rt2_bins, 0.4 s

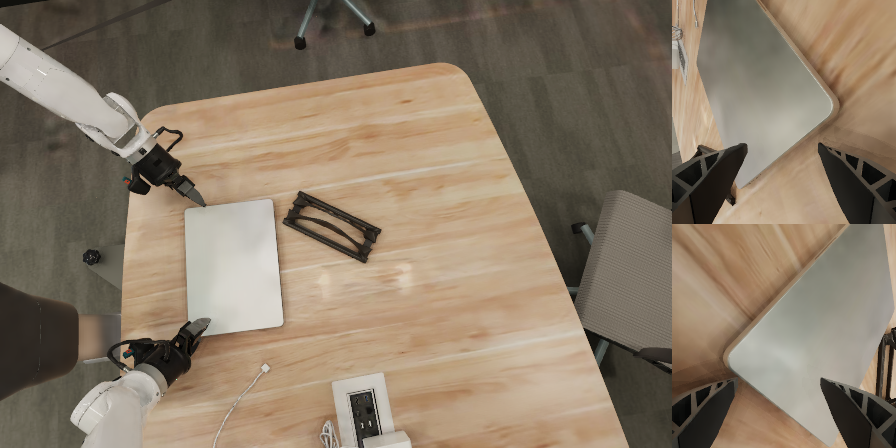R 273 -29 36, 39 49 -78, 53 58 62, 68. L 282 287 42, 48 -55 -68, -50 47 -73, 58. Camera 566 -44 971, 4 24 -97, 99 -14 1

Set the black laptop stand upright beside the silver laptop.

0 132 131 128 105 148 113 16 130 133 137 122 146 158 74
